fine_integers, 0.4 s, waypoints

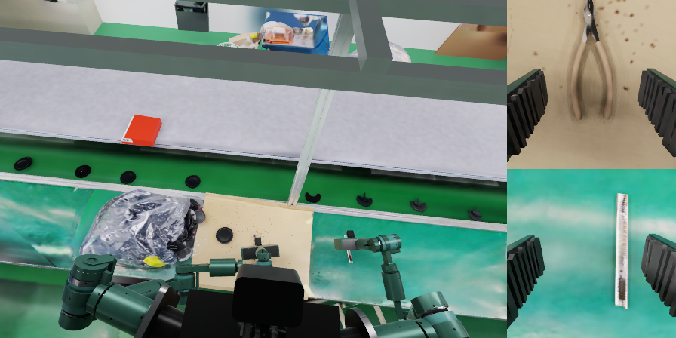R 411 -377 85, 35 5 -93, 15 -99 0, 64. L 342 18 71, 38 8 -92, 21 -98 0, 63. Camera -87 26 1349, 56 4 -83, 11 -99 3
41112,-37683,8504,-30579,-2296,-5610,6440,34162,1840,7114,-30268,-3162,-6137,6295

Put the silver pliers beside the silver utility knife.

39311,-26301,8523,-30482,-2657,-5834,7388,38423,8371,13142,-30627,-1343,-6366,6337
